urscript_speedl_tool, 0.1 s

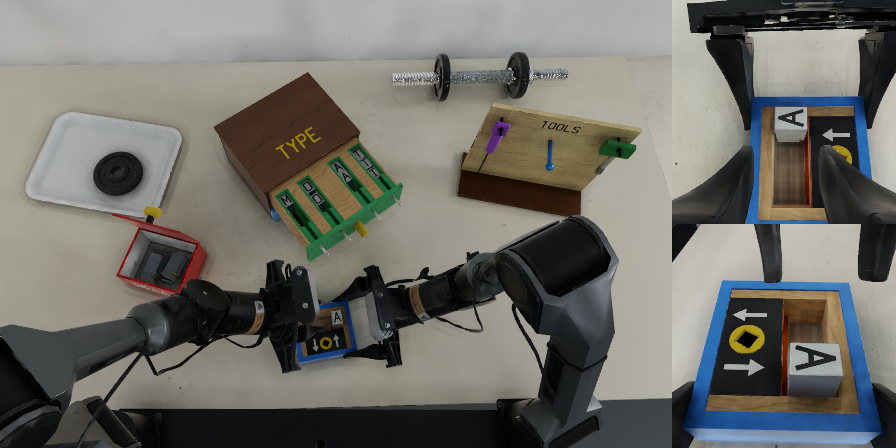R 23 845 164, -81 57 -16, -19 0 98, 88. L -31 790 170, 61 78 14, 19 4 -98, 37. Camera 865, 0 92 38, 100 -1 0

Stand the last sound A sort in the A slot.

speedl(in_tool([0.000, 0.006, 0.001, 0.00, 0.00, 0.00]), a=5) # right
rq_move(70) # right
speedl(in_tool([0.000, 0.000, 0.000, 0.01, 0.01, 0.03]), a=5) # left
rq_move(163) # left
